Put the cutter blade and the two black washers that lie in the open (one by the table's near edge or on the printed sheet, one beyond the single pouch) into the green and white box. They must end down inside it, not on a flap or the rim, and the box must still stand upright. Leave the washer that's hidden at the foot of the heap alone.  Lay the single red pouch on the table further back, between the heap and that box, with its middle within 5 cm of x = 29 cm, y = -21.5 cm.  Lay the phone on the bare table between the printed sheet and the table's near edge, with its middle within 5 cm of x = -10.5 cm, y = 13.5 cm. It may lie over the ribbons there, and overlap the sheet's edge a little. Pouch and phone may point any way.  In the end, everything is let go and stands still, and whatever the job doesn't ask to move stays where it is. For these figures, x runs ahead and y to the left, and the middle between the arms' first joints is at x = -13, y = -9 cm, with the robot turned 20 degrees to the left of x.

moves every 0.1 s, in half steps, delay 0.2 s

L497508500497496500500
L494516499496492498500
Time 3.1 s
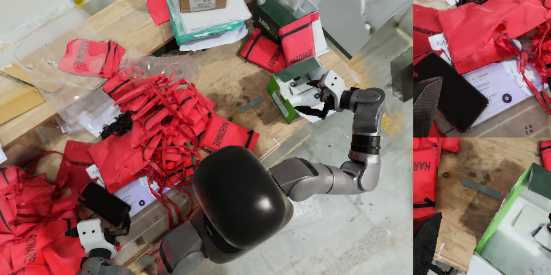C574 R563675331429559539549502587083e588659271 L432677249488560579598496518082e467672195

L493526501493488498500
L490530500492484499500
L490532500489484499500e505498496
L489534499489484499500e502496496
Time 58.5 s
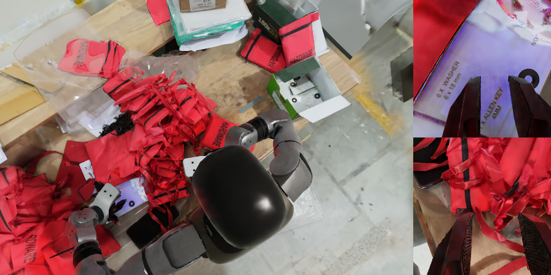C574 R483694275433573484477500597034e544669308 L429714259530586542583497445020e441650211

R518498519500500497500 L513486497501498502500
R522500523 L518486493500498503500
R522498523500502497500 L523484497
R523500525 L523486497503496503500
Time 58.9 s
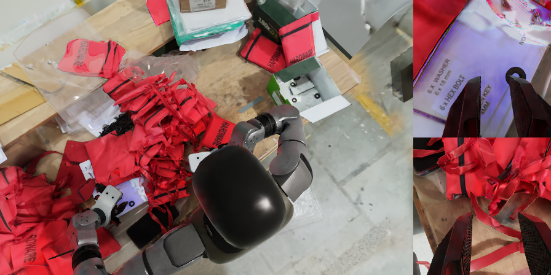C574 R486694278435574484476500597034e549666309 L431712257529587541584497446020e442645210

R519498520 L518486500
R516498523502502499500 L518488500504498502500
R515496524502504499500 L523492497503498503500
R517498527 L527496488
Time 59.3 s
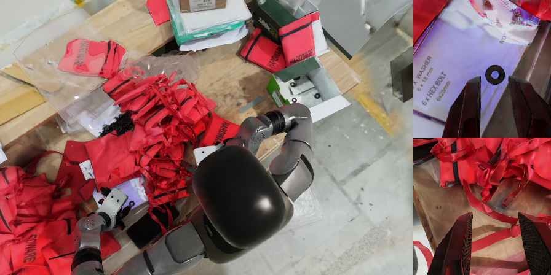C574 R490694282435574485477500597034e555663309 L435711255527587541585498447020e442638210

R517498527500504497500 L530498489498498501500
R516496529 L530498489
R515496531500504497500 L530500486498496501500
R515496534502506499500 L531504485
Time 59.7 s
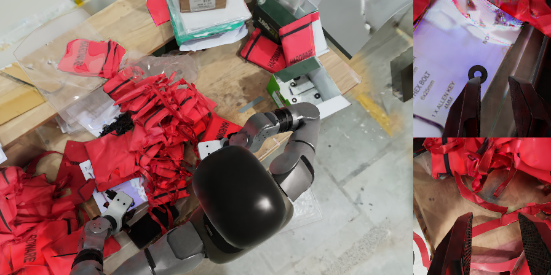C574 R492693286436575485478500598034e560661308 L439711252525589539585499448020e443633212

R514494535502508499500 L530508483497496500500
R513494538502508499500 L530510483497496500500
R507494528500506500500 L520506486
R506496529500506500500 L515506487
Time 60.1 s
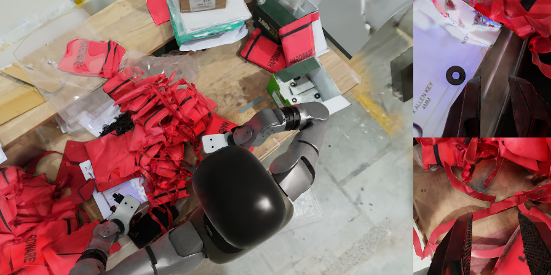C574 R495692290436576487480500598034e564658307 L444712249523589539587500450020e443630214

R507494531500506503500 L515508487496500501500
R512494540501510502500 L519510485
R510490541501510502500 L517512483496498501500
R510490538501506504500 L510508487
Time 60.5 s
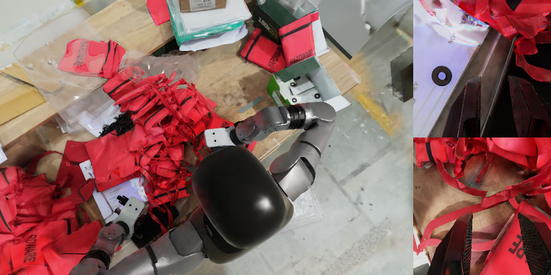C574 R497692294436576488483501599034e567656306 L446713248522590538587500450020e443629214

R514490535499504506500 L508506491
R513490538502504509500 L505502493
R508490532504504507500 L505502493
R510492525502500509500 L505502493
